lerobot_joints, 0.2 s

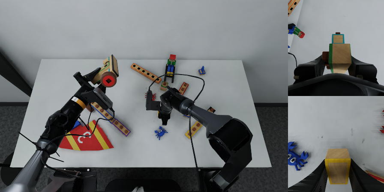R joints 37 109 -69 -3 50 -48, 294 -85 46, 6 3 -100, 100 -7 5, 31. L joints -7 64 -37 52 -27 1, 355 168 299, 88 -45 -14, 39 54 75, 43. Camera -4 14 884, 42 -1 -91, 1 -100 1
{"right_j1.pos": 36.7, "right_j2.pos": 108.6, "right_j3.pos": -69.1, "right_j4.pos": -2.7, "right_j5.pos": 50.4, "right_j6.pos": -48.3, "right_grip.pos": 31, "left_j1.pos": -7.0, "left_j2.pos": 64.0, "left_j3.pos": -36.9, "left_j4.pos": 51.7, "left_j5.pos": -26.5, "left_j6.pos": 1.1, "left_grip.pos": 43}

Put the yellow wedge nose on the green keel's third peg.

{"right_j1.pos": 38.8, "right_j2.pos": 101.6, "right_j3.pos": -62.8, "right_j4.pos": -6.7, "right_j5.pos": 40.5, "right_j6.pos": -48.9, "right_grip.pos": 16, "left_j1.pos": -9.1, "left_j2.pos": 65.7, "left_j3.pos": -39.6, "left_j4.pos": 39.5, "left_j5.pos": -15.6, "left_j6.pos": 3.6, "left_grip.pos": 28}
